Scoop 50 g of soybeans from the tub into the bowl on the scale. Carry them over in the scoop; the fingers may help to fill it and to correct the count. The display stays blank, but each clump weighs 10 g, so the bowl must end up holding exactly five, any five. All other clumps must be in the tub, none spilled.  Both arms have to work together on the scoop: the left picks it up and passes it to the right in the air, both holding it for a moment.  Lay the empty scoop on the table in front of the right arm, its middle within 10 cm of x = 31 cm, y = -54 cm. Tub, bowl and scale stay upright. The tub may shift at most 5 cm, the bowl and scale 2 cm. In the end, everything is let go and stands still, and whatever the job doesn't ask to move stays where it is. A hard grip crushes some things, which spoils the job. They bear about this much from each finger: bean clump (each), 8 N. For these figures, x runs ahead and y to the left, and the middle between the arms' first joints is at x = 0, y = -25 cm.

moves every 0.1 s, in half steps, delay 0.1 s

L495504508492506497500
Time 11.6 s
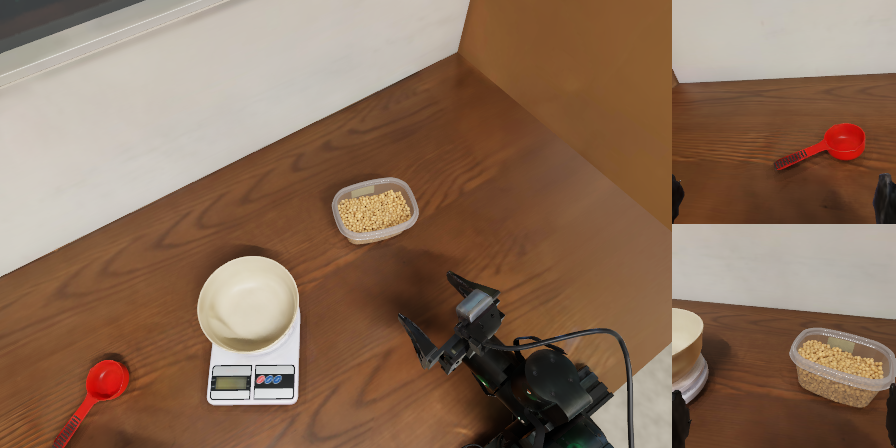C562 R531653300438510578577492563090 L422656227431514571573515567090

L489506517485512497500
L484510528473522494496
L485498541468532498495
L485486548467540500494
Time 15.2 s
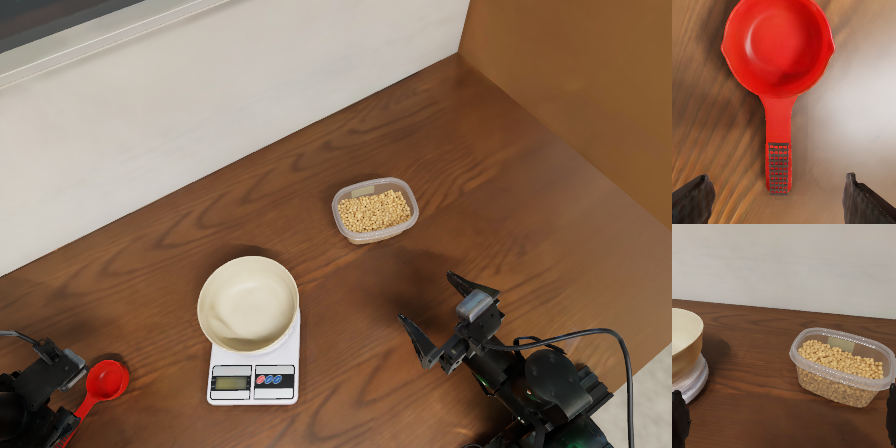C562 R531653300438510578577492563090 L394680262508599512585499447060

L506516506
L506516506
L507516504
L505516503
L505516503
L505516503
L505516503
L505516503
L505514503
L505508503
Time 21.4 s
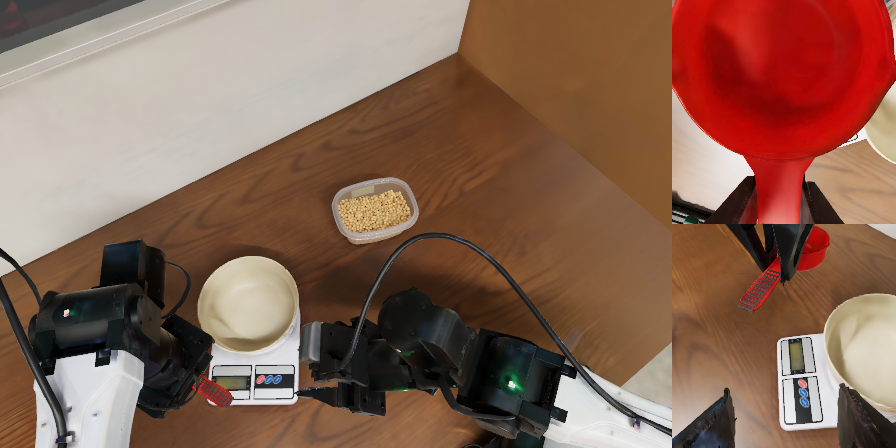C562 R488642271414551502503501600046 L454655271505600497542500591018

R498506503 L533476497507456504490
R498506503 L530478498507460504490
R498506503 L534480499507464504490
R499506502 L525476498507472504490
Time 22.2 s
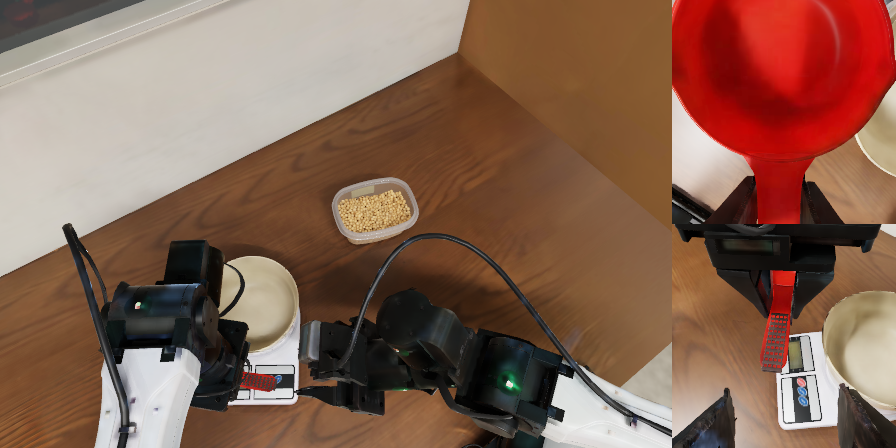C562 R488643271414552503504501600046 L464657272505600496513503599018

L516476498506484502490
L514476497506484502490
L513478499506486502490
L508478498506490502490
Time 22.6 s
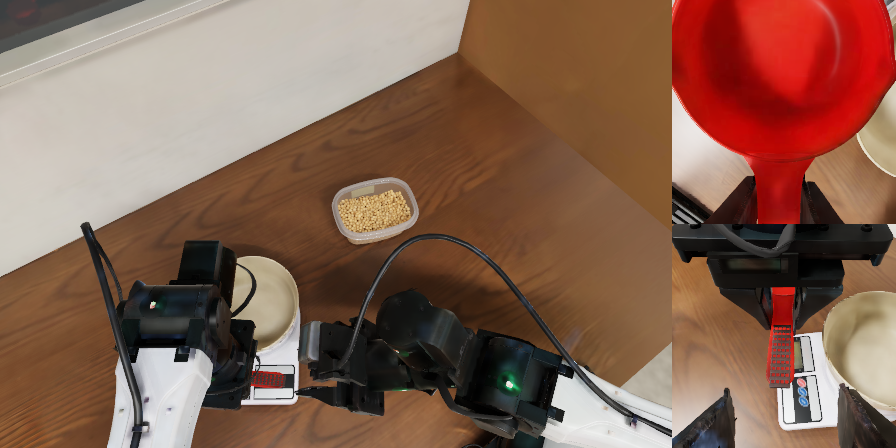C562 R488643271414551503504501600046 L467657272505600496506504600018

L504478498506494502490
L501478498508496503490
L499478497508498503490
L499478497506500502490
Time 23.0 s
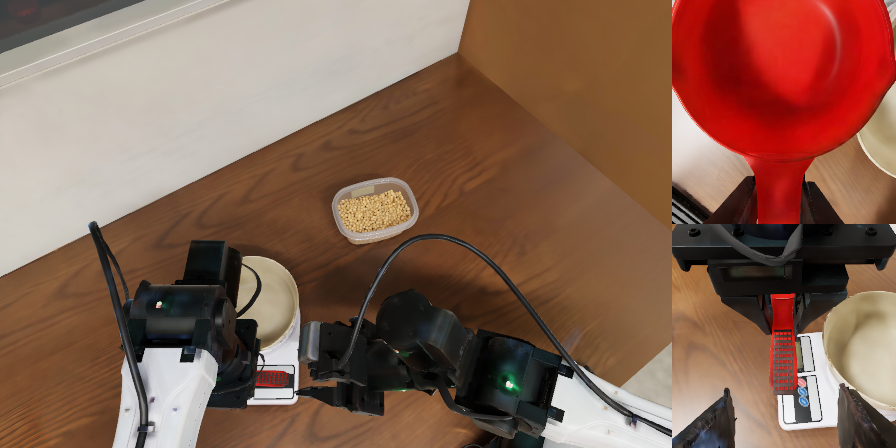C562 R488643271414551503504501600046 L467657272505600496503504600018

L498478496506500502490
L497476498506500502490
L497476498506500502490
L497476498508500503490
L497476501509500501490
L497476498506500502490
L497476498506502502490
L497476498508502503490
L497476501509502501490
L497476498506500502490
R486514500 L497476498506500502490
R472528499499500497500 L497476498508500503490
R467544500499500494500 L497476501509502501490
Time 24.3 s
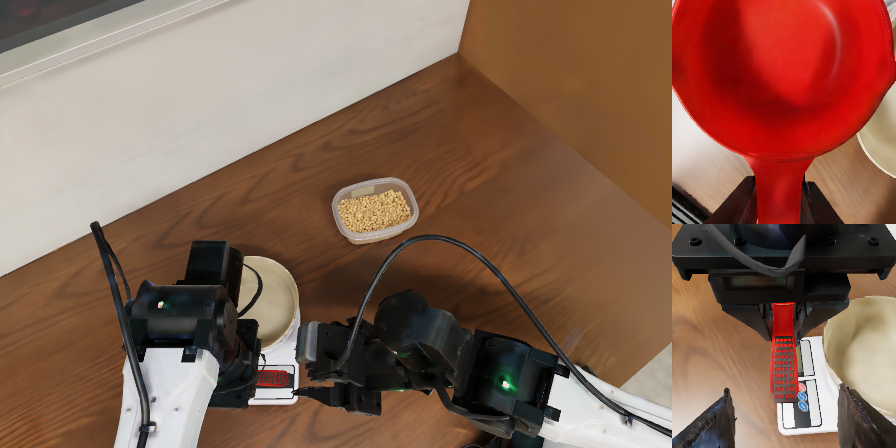C562 R485644271414551503503500600046 L467657272505600496503504600018

R470544502500502493500 L497476498506502502490
R475536502499504494500 L497476498506502502490
R479528503 L497476498508502503490
R483522503 L497476501509502501490
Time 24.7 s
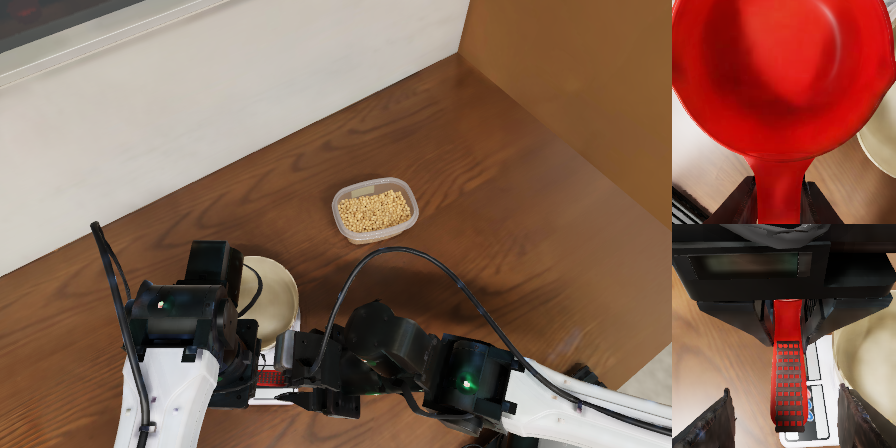C562 R480651271415553502503501600046 L467657272505600496503504600018

R488520504501502496500 L497476498506502502490
R489518502 L497476498506502502490
R489514502 L497476498508502503490
R487510501 L497476501509502501490
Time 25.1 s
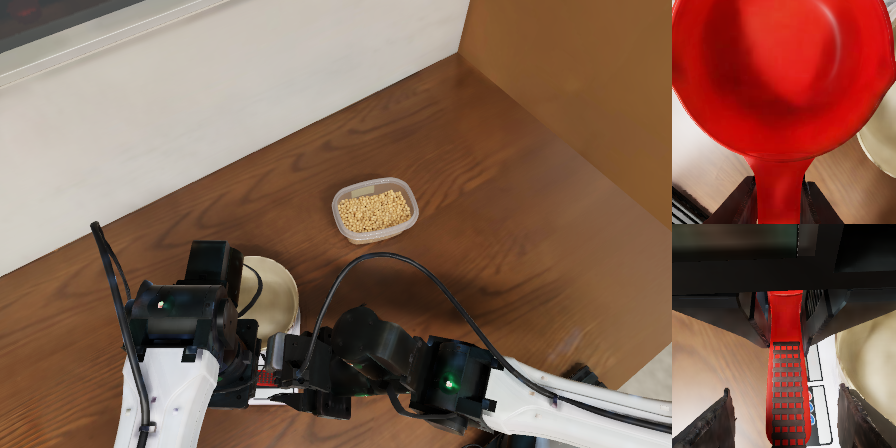C562 R478654271416554503504501600046 L467657272505600496503504600018

R488512500 L497476498506502502490
R493512500 L497476498506502502490
R497508501 L497476498508502503490
R501504503 L497476501509502501490
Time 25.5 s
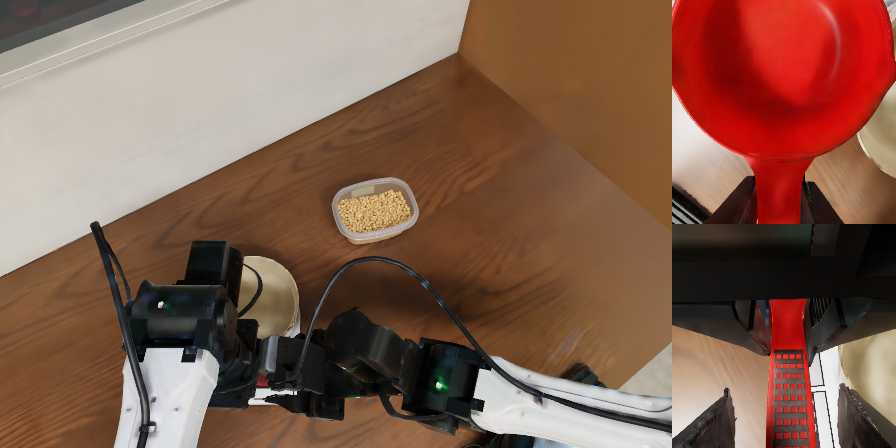C562 R476656271416554503504500600046 L467657272505600496503504600018

L497476498506502502490
L497476498506502502490
L498476499508502503490
L497476501509502501490
L497476498508502503490
L497476498506502502490
L497476498506502502490
L497476498508502503490
L497476501509502501490
L497476498506502502490
L497476498506502502490
R500506500498500499500 L497476498508502503490
R500512500496500499500 L497476501509502501490
R501514498 L497476498506502502490
R502510497496500499460 L497476498506502502490
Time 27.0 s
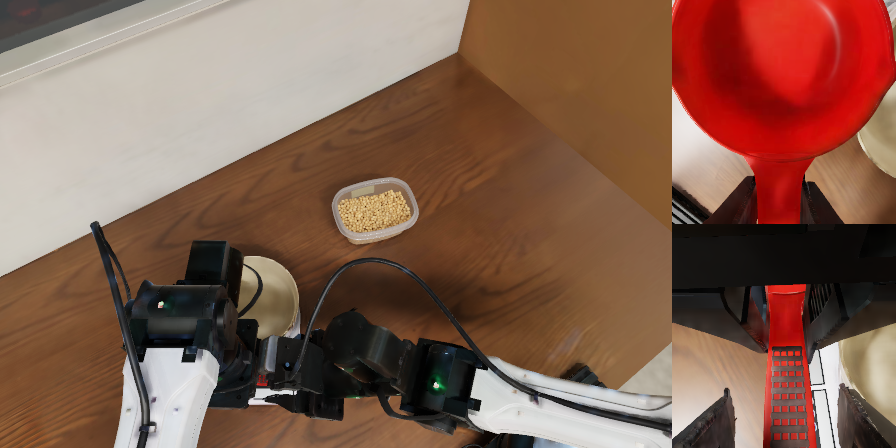C562 R476657271416555503504501600046 L467657272505600496503504600018

R501504498497500498460 L497476498508502503490
R499500497498498499476 L497476501509502501490
R499500497497498501481 L497476501509502501490
R499500497497498501481 L497476501509502501490
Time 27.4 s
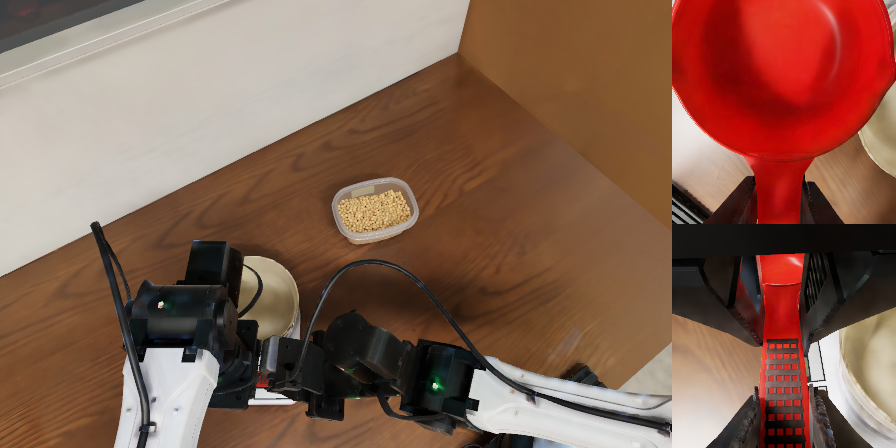C562 R476658271417555503505501600020 L467657272504600496503504600018

R499502497498498499481 L497476501509502501490
L497476501509502501490
L497478501509500501490
L498480499507500500490
R502504497 L500482500
R502504497 L500482500
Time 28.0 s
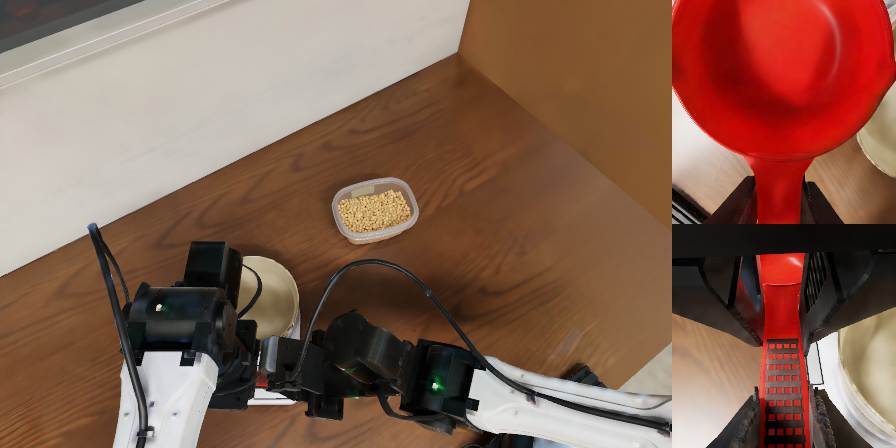C562 R476657271416554503504500600020 L467657272504600497502503600018

R502504497 L500482500
R502504497 L500482500
R502504497 L500482500
R502504497 L500482500
R502504497 L500482500
R502504497 L502484501
R502504497 L502486501
R502506497 L503490502
R502508497 L503492502
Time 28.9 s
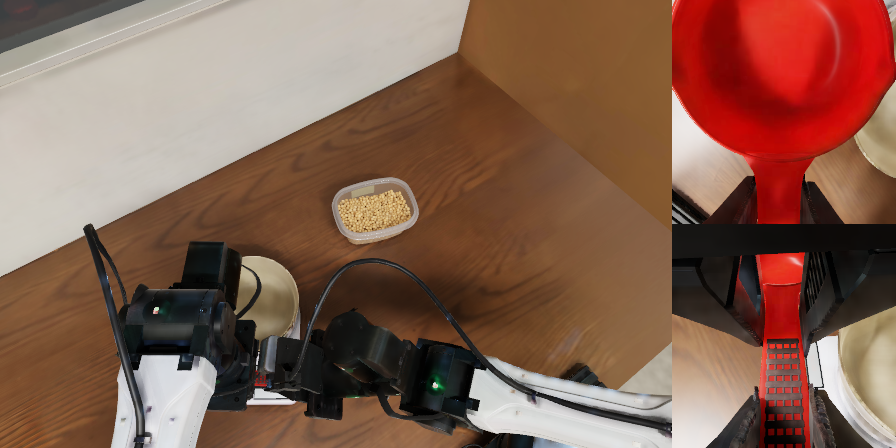C562 R476656271416553503504500600020 L467656271503600498502502600018

R501508498 L503492502
R502508497 L503492502
R504508498 L503492502
R503508499 L503492502
R503508499 L503492502
R501508498 L503492502
R503508499 L503492502
R503508499 L503494502
R503508499 L505494503
R503508499 L503492502501502498528
R503508499 L504492501501502498528
R500506500 L504492505503502499521
R493482503505500508490 L502506504
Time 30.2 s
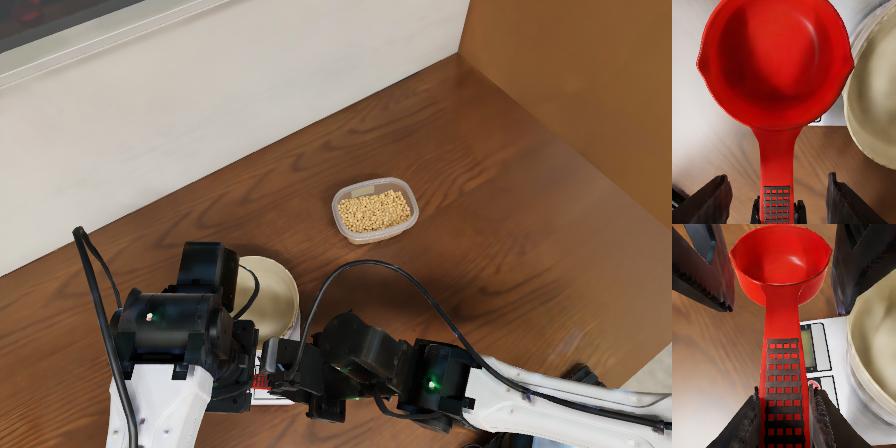C562 R477660270419558501504504600020 L467653271503600502503498600044

R493480503506498509490 L490506505496500499500
R493480503506498509490 L480496506498500499500
R506480509506504509490 L466478504509508504500
R518480516508508510490 L451470502516514508500
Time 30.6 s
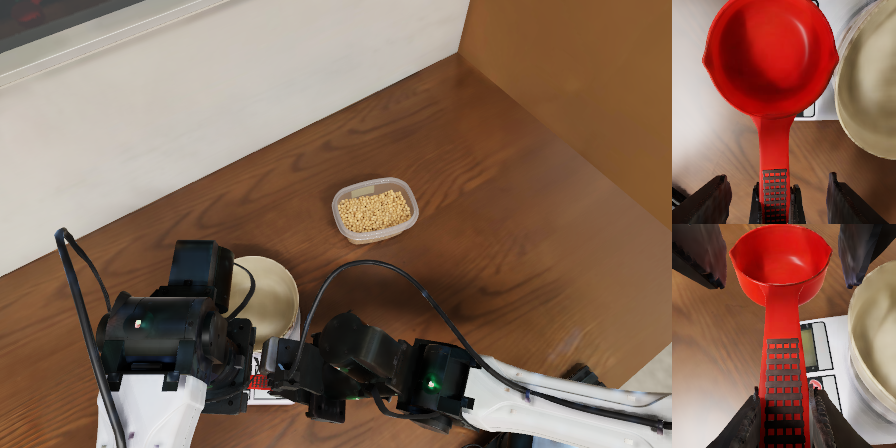C562 R477661270419559501505505600020 L465649272503600506505494600044

R543478533508518510490 L454478497518522512505
R558472547511528509490 L463500495517528518505
R553474547511528509490 L472524491505524518500
R552478556512530508490 L473536490500524519500
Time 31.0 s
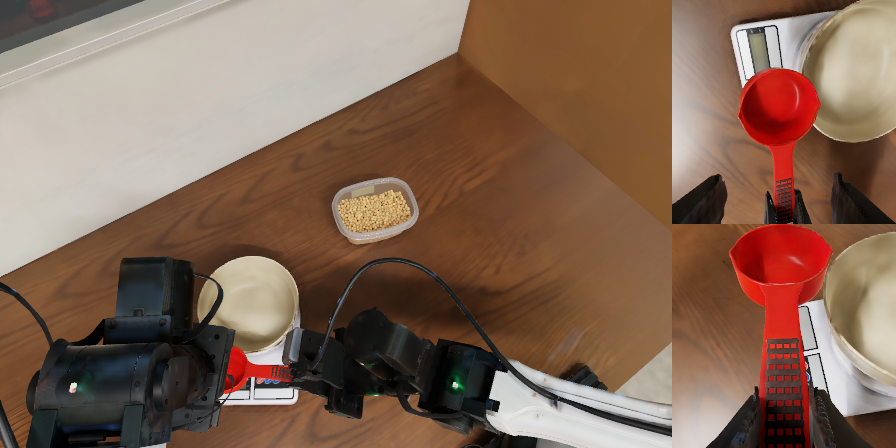C562 R486660274419557509515506599020 L461640271500597524517476596049

R557484563513534506490 L474536492501524520500
R559486567513534506490 L472534491502524518500
R559484570513534506490 L472530491504524519507
R560486573512536503490 L472530491506524520507
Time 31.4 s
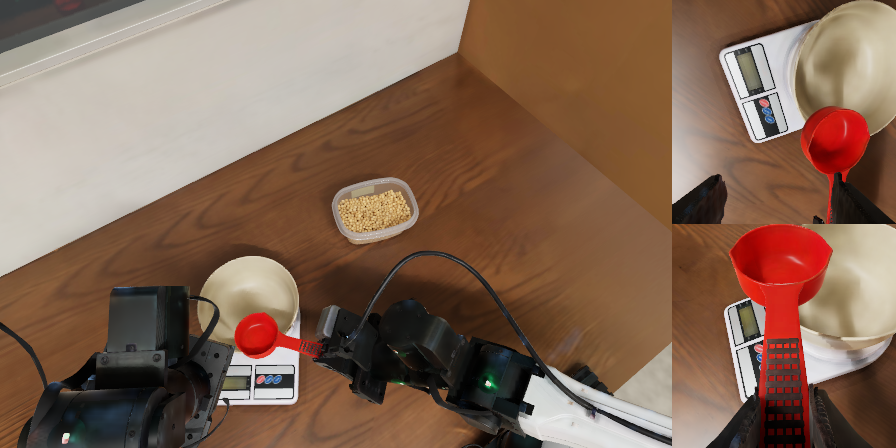C562 R495661283421557523532506595020 L459640270496594535531468590052

R558486569512534503490 L473532490503524521500
R558486569512534503490 L473534490503524521500
R561488571512536503490 L472534491503524521500
R559490567512534500490 L474536492501522520500
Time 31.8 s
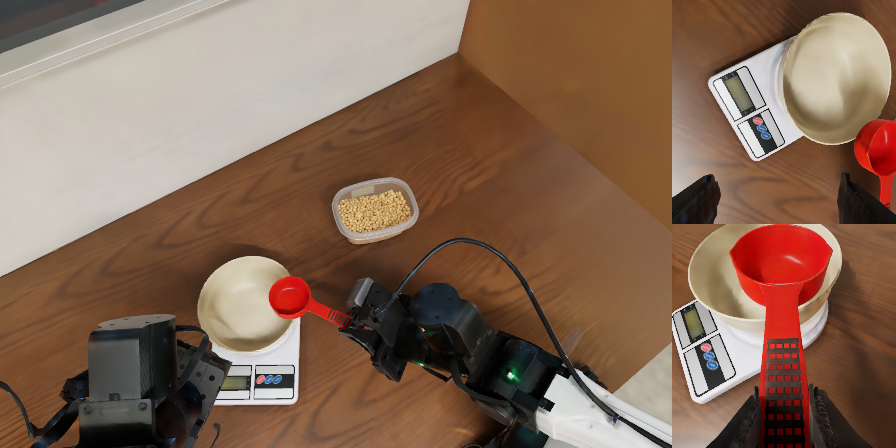C562 R505661294427556538549505587020 L457638269493588546545461580055

R562490567512534500490 L474536492503524521506
R564490566512536500490 L476536494503524521506
R564490563513534502490 L478538490501524520500
R564490563514534500490 L478536493502524518500
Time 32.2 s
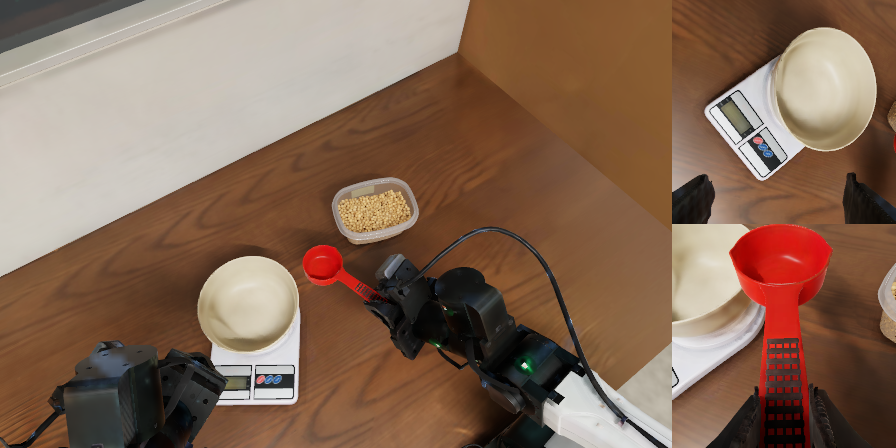C562 R515662304436557551565505576020 L454637268490582557558458570061

R566490567514534500490 L480538494503526517500
R563488565514534500490 L483538494502526516500
R565492561513534499490 L487540494502528516507
R568496561511534498490 L488538497503530517507
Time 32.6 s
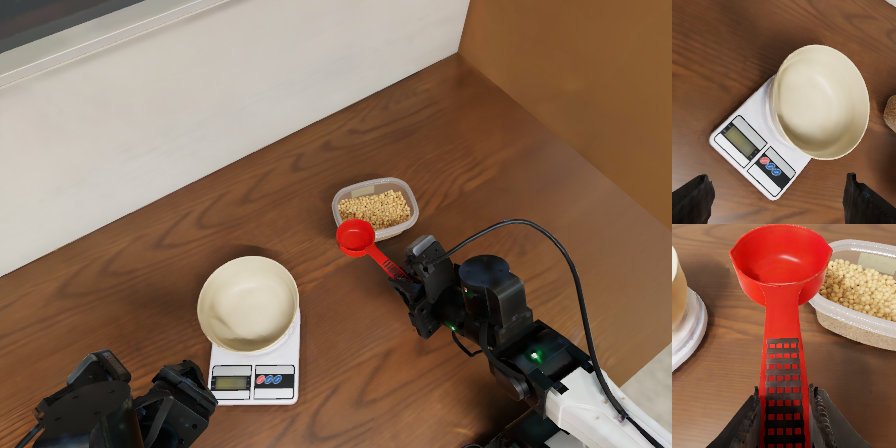C562 R525663313446556563578505563020 L451636266489574566570458558064

R567496558511534498490 L489540498503528514500
R570498558511534498490 L491540496503530514500
R573500557512536496490 L491540496503530514500
R570500553510534495490 L492540497503530514500
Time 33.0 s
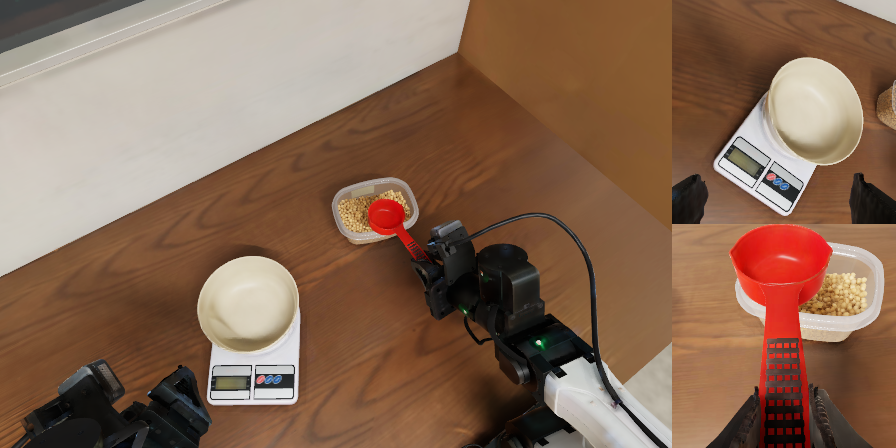C562 R536665322458555572588505548020 L448635265491566575580460544067

R574504551510536495490 L494538498504530512506
R578504553510538495490 L496540499504532512507
R575506549509536494490 L496540499504530512500
R571520544509534494490 L496540499504532512500
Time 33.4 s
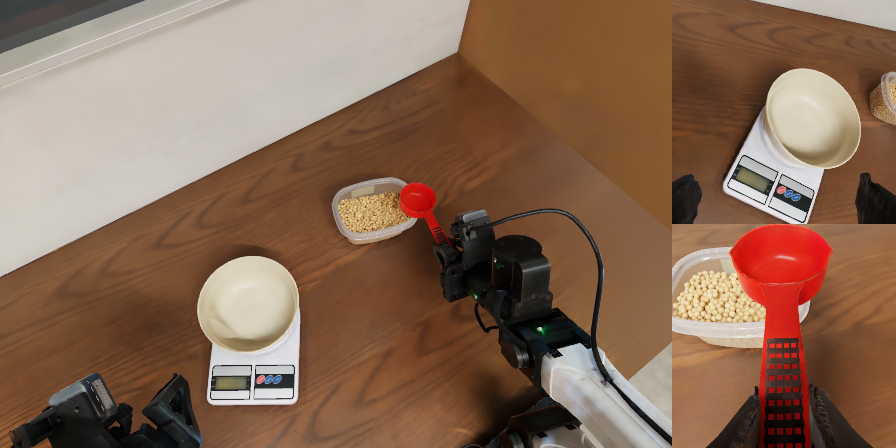C562 R547668329472555579595504531020 L446634263495557582588464530073

R568530542509532494490 L496538499507532512500
R565540535506530494490 L497538501505532510500
R553552525504524493490 L500538500505534510506
R542560520506518494490 L498536499508536510506
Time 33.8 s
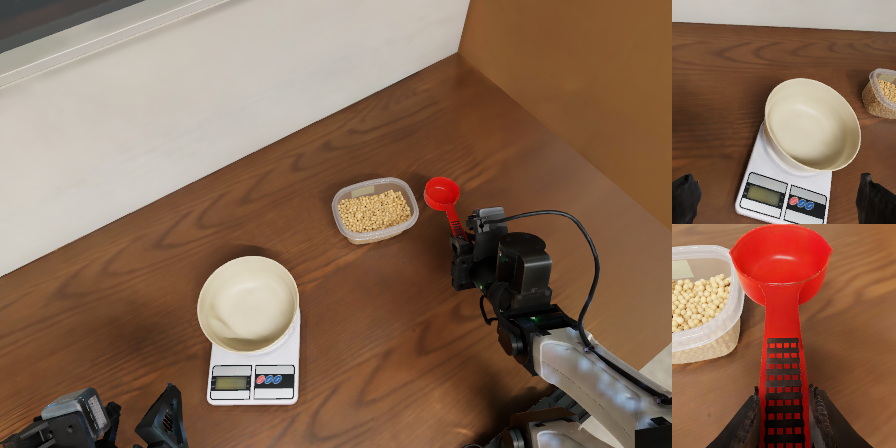C562 R555676335483553583598504517020 L444634262501549587594471515076

R533560512504514493490 L498536499508534510500
R529566507503512492490 L501534498508536510500
R523566508504510493490 L501532498511538509500
R522558507503510492490 L501532498509534508500
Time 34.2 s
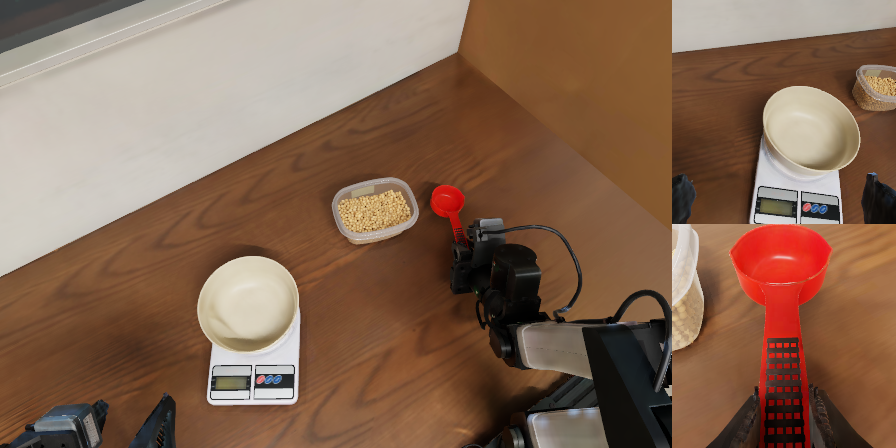C562 R558687337486552584599504513020 L442633261508542591598478502079

R518550502500508493490 L501536498511536509507
R516534505505506492490 L499536497515540510507
R514522507507506493490 L495536497517544511506
R514516504504506493490 L497536493517548511500
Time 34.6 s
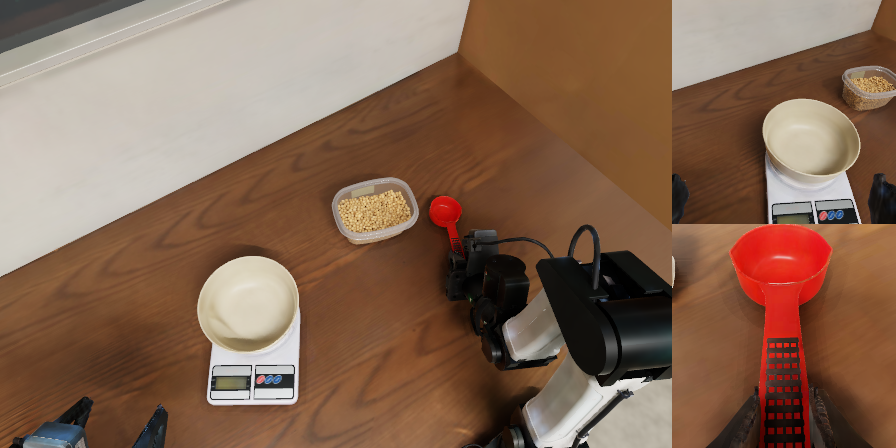C562 R559696337488552585599504512020 L440631260518531593598492483086

R514512500500506493521 L501534496515544510500
R514510497498506492521 L502528497514538507500
R514506500500506493517 L504522501511528502500
R512496503504504493500 L503522502504518498500
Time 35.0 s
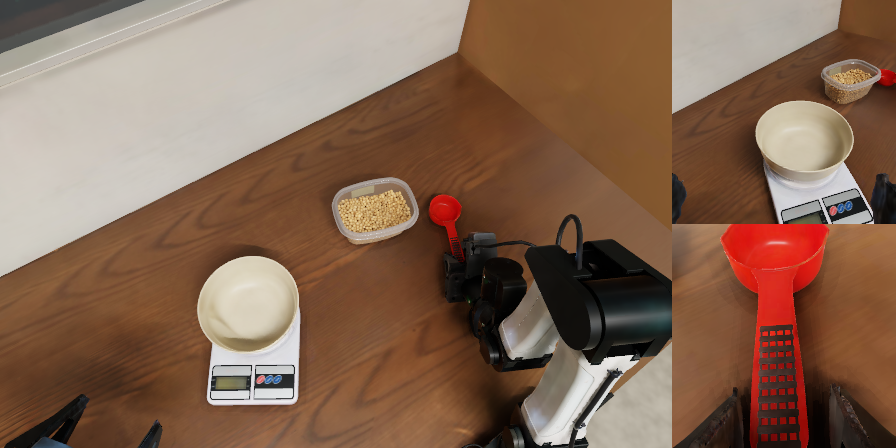C562 R559698337488553584599505511039 L439633259532525591594502467088

R508470505503502492500 L499522504499510494500
R506444506499502490500 L495526504495506492500
R500412514502500489500 L492526505495504490500
R496386528511498490500 L491526506495504490500
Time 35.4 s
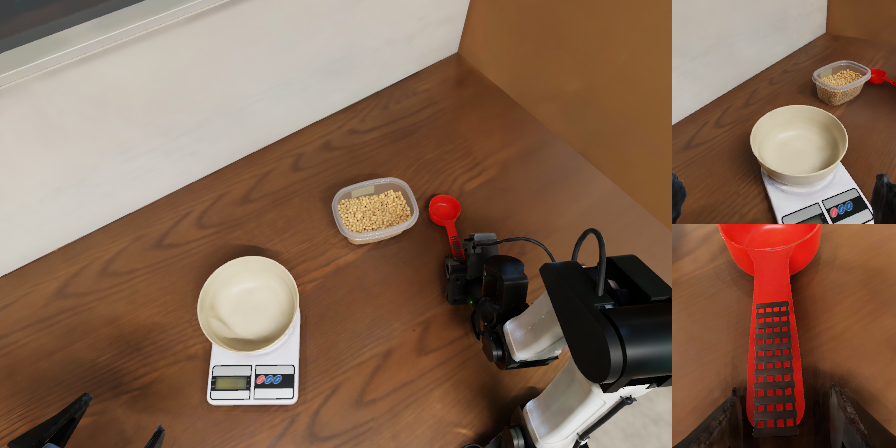C562 R560698332489563577599505510039 L440632258534524591593505463088

R493364548520498491500 L491526506493502488500
R479360558517494489500 L491528506493502488500
R466370559506490487500 L491528506493502488500
R466380559506490487500 L491528506493502488500
